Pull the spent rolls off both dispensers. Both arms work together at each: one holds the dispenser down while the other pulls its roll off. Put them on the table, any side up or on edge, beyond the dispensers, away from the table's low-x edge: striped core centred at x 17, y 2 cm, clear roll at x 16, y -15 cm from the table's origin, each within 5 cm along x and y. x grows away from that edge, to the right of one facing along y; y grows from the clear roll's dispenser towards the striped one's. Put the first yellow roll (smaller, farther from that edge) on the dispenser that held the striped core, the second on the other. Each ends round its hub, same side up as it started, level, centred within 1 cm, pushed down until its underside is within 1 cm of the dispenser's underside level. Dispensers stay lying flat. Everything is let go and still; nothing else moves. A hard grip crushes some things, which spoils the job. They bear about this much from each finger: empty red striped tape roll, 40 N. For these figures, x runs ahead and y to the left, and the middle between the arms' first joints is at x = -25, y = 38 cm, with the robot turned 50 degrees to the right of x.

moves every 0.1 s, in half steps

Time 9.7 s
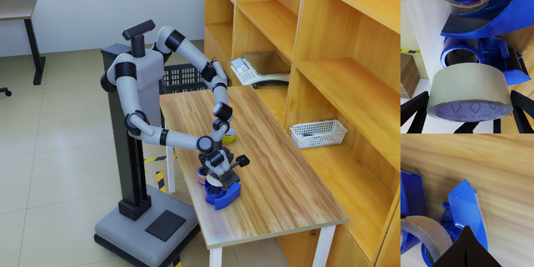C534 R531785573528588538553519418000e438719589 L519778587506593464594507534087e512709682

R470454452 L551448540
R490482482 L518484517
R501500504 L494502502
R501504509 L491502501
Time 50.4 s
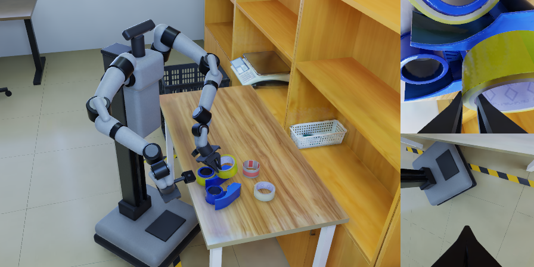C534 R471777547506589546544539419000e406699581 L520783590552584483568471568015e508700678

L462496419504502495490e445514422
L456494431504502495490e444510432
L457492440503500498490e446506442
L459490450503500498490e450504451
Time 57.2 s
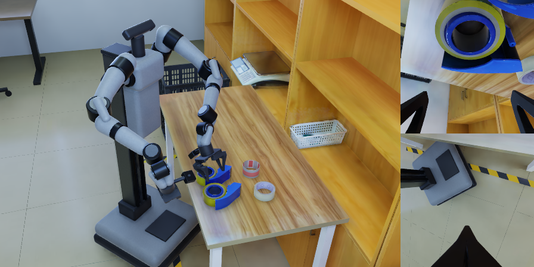C534 R471777547506589546544539419000e406699581 L516777577533589468570499571089e509705678

hold
hold
hold
hold
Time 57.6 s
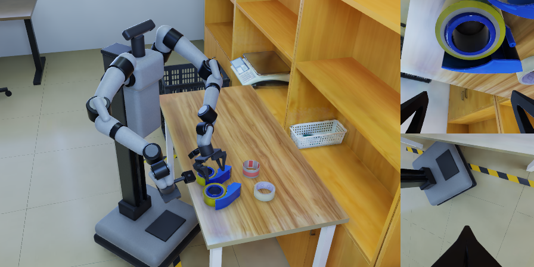C534 R471777547506589546544539419000e406699581 L516777577533589468570499571089e509705678

hold
hold
hold
hold
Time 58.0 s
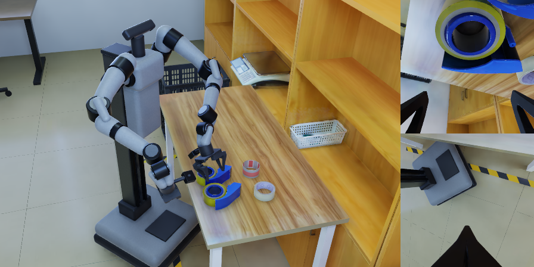C534 R471777547506589546544539419000e406699581 L516777577533589468570499571089e509705678

hold
hold
hold
hold
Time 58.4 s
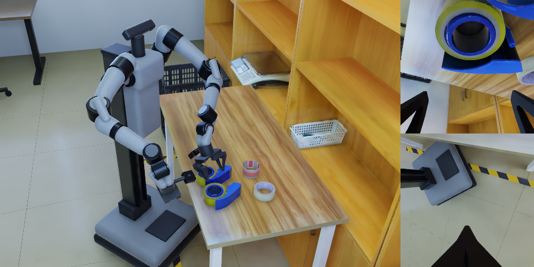C534 R471777547506589546544539419000e406699581 L516777577533589468570499571089e509705678

done
